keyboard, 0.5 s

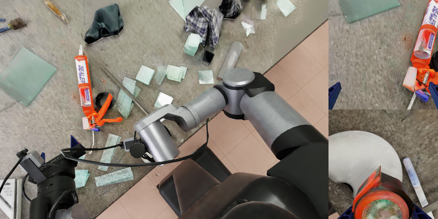R -41 751 -7, -13 99 -4, -21 1 98, 60. L -350 617 -31, -43 60 67, 85 2 53, 103. Camera 822, 0 99 14, 100 0 0

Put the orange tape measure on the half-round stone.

R> a17 f7 s19 e3 x41
